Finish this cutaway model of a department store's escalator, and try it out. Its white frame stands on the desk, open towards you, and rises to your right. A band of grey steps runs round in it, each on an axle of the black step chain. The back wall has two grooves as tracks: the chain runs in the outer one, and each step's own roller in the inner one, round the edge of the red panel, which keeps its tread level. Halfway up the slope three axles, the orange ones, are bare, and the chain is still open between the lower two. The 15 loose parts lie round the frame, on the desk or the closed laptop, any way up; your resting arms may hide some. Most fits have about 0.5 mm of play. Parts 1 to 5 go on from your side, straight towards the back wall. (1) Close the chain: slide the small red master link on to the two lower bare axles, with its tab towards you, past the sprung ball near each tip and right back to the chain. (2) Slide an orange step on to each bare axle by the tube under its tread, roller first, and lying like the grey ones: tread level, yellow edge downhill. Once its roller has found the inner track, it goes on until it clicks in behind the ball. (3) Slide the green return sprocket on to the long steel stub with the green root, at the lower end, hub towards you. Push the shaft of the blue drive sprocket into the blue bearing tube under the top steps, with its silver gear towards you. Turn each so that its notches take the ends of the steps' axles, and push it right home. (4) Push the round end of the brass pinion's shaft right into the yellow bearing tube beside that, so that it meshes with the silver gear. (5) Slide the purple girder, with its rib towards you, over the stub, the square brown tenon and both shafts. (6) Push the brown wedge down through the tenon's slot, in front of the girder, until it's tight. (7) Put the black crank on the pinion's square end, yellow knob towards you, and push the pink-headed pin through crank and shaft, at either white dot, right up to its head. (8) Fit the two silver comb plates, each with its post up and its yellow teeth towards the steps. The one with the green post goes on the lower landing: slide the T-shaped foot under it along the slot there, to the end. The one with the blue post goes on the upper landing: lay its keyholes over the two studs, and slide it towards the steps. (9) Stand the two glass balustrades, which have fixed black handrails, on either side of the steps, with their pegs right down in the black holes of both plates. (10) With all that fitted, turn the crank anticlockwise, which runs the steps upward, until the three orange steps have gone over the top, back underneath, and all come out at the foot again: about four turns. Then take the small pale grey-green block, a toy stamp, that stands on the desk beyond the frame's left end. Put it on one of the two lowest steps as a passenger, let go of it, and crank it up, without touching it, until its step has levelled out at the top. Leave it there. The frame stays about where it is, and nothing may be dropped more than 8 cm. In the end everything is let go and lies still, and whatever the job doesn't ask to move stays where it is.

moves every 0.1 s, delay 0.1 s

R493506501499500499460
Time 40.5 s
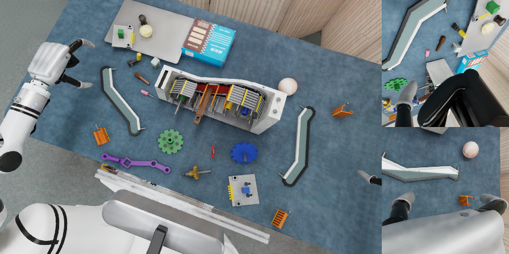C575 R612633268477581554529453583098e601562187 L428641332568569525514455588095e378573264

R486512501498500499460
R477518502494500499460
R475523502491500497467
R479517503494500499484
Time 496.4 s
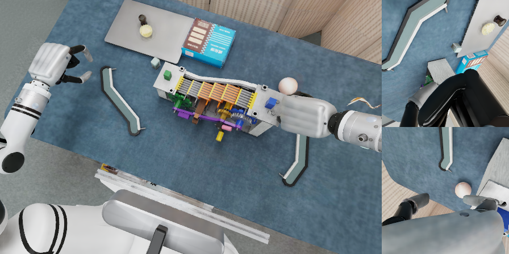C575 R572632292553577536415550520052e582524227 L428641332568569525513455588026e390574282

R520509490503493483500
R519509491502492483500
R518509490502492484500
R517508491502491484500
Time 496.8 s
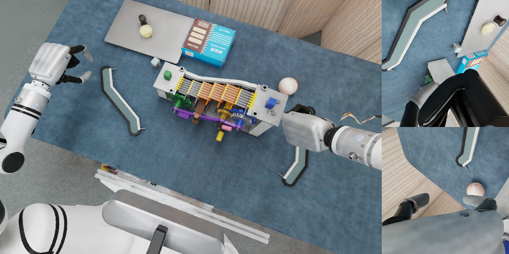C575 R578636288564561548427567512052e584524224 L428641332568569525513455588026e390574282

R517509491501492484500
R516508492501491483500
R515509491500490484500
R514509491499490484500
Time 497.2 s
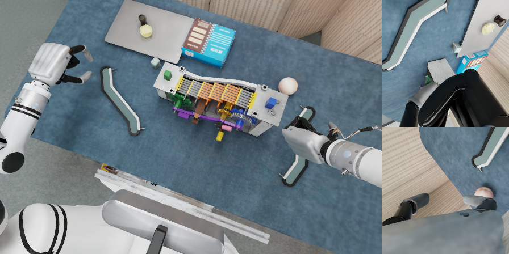C575 R584639285567544559443582504052e586526223 L428641332568569525513455588026e390574282

R514509492499490484500
R512509492499489484500
R513510492499489484500
R512510493498489485500
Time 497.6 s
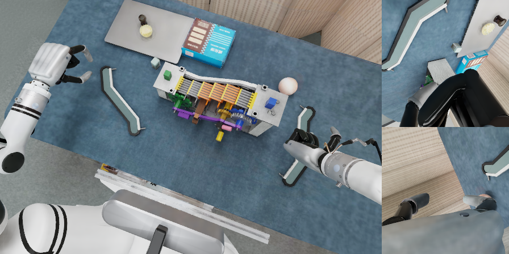C575 R588643283565529571463593495052e589529223 L428641332568569525513455588026e390574282

R512509493497489485500
R511509492496489485500
R511508493496489485500
R510508494496488485500
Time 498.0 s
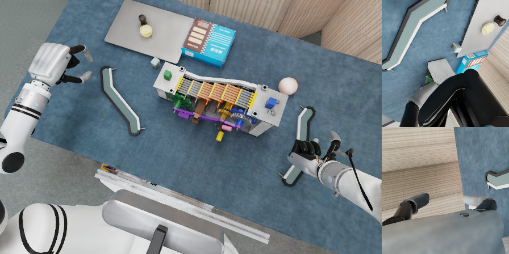C575 R592646280557519580485598487052e589533227 L428641332568569525513455588026e390574282

R510508494495488485500
R509509493494488486500
R510509494494488486500
R510508494494488486500
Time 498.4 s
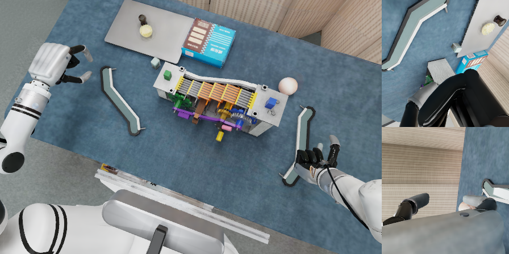C575 R595650278545515588508598480052e588537233 L428641332568569525513455588026e390574282

R509508494493488486500
R508508494492488487500
R508508495492489487500
R509508495492489487500
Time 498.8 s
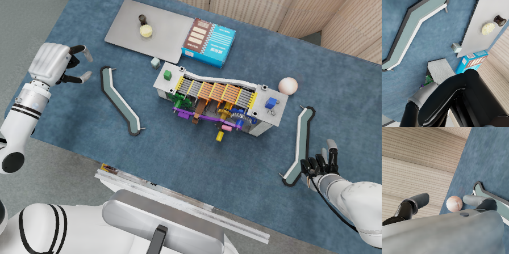C575 R597653276531517593530591473052e584541240 L428641332568569525513455588026e390574282

R508508495491488487500
R509508495491489487500
R508507496491489487500
R507507496490489488500
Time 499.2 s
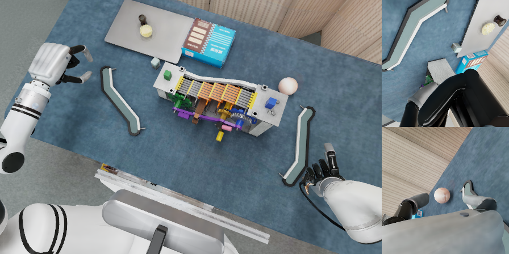C575 R599657273518525595551580469052e578545248 L428641332568569525513455588026e390574282

R507507497489489488500
R507507497489489488500
R506507497488489489500
R505507497488490489500
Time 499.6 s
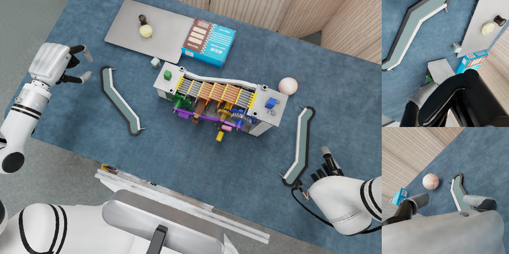C575 R600661272507538592568565467052e568549256 L428641332568569525513455588026e390574282

R504507499488490489500
R502508498487490490500
R502507499487491490500
R501507499487491491500
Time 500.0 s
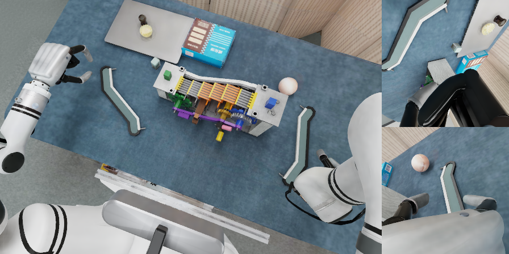C575 R600664270501555584582548468052e554554262 L428641332568569525513455588026e390574282

R500507500487491491500
R498507500486492491500
R496507501486492491500
R496507503486493492500
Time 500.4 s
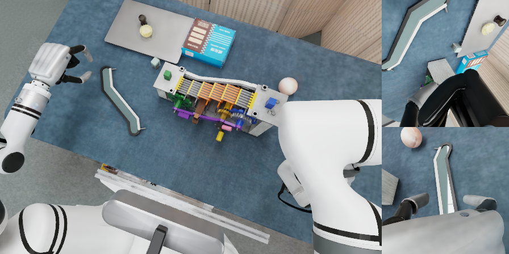C575 R599668269499571570591530471052e538559265 L428641332568569525513455588026e390574282

R496507503486494492500
R496506504488495493500
R496506502489496494500
R498504502492498495500
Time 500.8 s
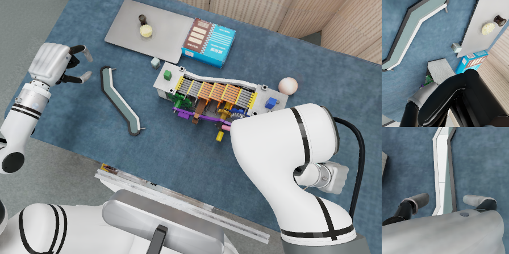C575 R596671270500585553596514477052e529564264 L428641332568569525513455588026e390574282

R499504501493499496500
R499505500492498496500
R498506501492498496500
R498505500493498496500
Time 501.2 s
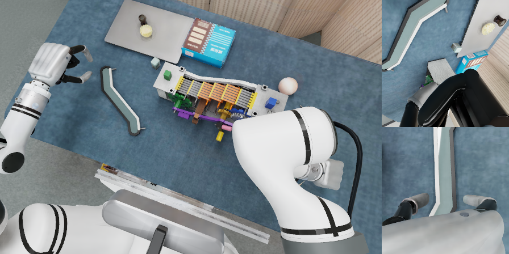C575 R595673270503591542598506480052e530566264 L428641332568569525513455588026e390574282

R500502501497499498500
hold
R502500500
R502500500
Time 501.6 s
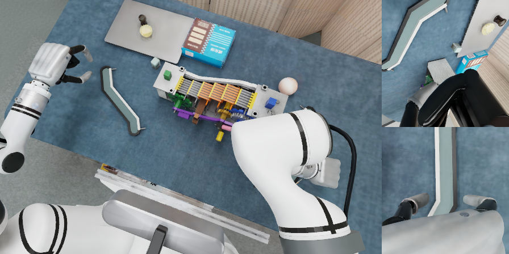C575 R594674270504592539598504480052e530568264 L428641332568569525513455588026e390574282

R502500501
R502499501
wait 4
R499509503496499499500
R499517505493498498500
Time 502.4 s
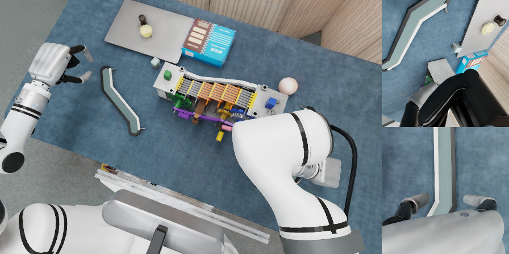C575 R595675270505593537598502482052e531570264 L428641332568569525513455588026e390574282

R498515503496499498500
R499512501
R500512502
R500511503
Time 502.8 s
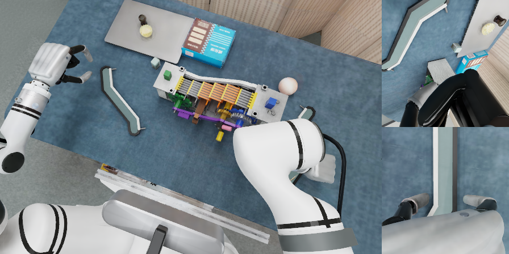C575 R595681272506594534598500483052e532576263 L428641332568569525513455588026e390574282

R500507501
R500506501
R500507501
R500508501e509507498
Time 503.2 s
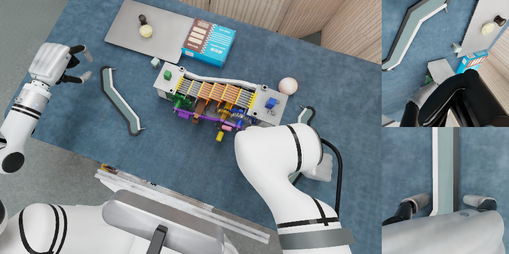C575 R595683273506594534598500482052e534579263 L428641332568569525513455588026e390574282

R499505501e509504499
R499503500500501500493
R500501501500501500493
R499502501500500500491
